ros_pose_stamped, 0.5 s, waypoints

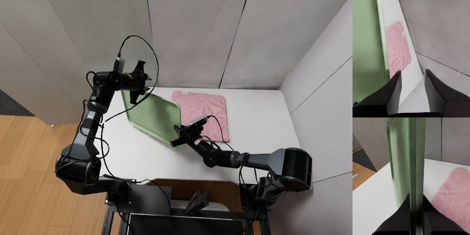R 245 56 226, 70 63 -33, 60 -78 -21, 9. L 368 185 368, 59 -37 -72, 69 -23 68, 34. Camera -124 48 953, 50 2 -87, 4 -100 0
right_pose: {position: {x: 0.2451, y: 0.0557, z: 0.2264}, orientation: {x: -0.790, y: -0.206, z: -0.513, w: 0.265}}
right_gripper: {position: 0.0093}
left_pose: {position: {x: 0.3681, y: 0.1849, z: 0.3676}, orientation: {x: 0.770, y: 0.517, z: 0.151, w: 0.343}}
left_gripper: {position: 0.0336}

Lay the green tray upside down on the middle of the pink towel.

right_pose: {position: {x: 0.2537, y: 0.0524, z: 0.2471}, orientation: {x: -0.769, y: -0.208, z: -0.543, w: 0.267}}
right_gripper: {position: 0.0000}
left_pose: {position: {x: 0.3477, y: 0.2008, z: 0.3818}, orientation: {x: 0.777, y: 0.514, z: 0.147, w: 0.333}}
left_gripper: {position: 0.0347}
